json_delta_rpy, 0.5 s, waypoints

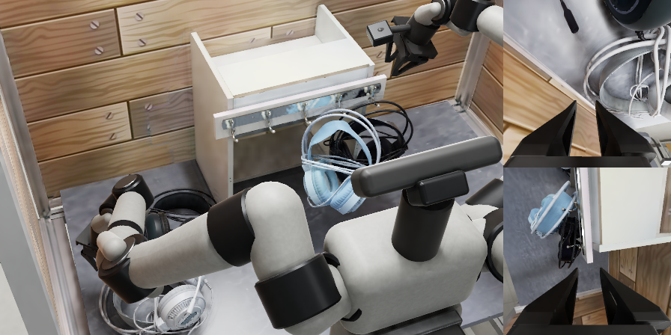R 530 -287 414, 26 26 -93, 97 -5 25, 35. L 459 385 94, -6 16 -99, -66 -75 -9, 31. Camera -433 366 1235, 67 -23 -71, -33 -94 0

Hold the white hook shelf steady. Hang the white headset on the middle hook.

{"right": {"position": {"x": 12.5, "y": 16.0, "z": -40.1}, "rotation": {"roll": -0.1, "pitch": -0.6, "yaw": 0.7}}, "left": {"position": {"x": 0.7, "y": 8.7, "z": -57.6}, "rotation": {"roll": -0.4, "pitch": 0.3, "yaw": 1.0}, "grip": 0.25}}
